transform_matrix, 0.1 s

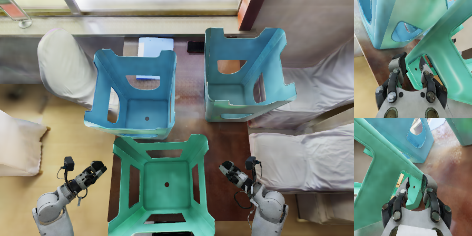R 386 -220 251, 64 73 -25, 39 -58 -71, 30. L 382 318 266, 65 -73 -20, -46 -59 66, 30. Camera 303 -13 1205, 31 0 -95, 0 -100 0
right matrix: 0.664 0.392 0.637 0.386 -0.358 -0.581 0.731 -0.220 0.657 -0.713 -0.245 0.251; gripper: 0.030
left matrix: 0.601 -0.463 0.652 0.382 0.338 -0.592 -0.732 0.318 0.724 0.660 -0.200 0.266; gripper: 0.030

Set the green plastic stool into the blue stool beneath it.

right matrix: 0.692 0.404 0.599 0.373 -0.408 -0.466 0.785 -0.219 0.596 -0.788 -0.157 0.260; gripper: 0.017
left matrix: 0.623 -0.480 0.618 0.366 0.411 -0.472 -0.780 0.310 0.666 0.740 -0.097 0.275; gripper: 0.017
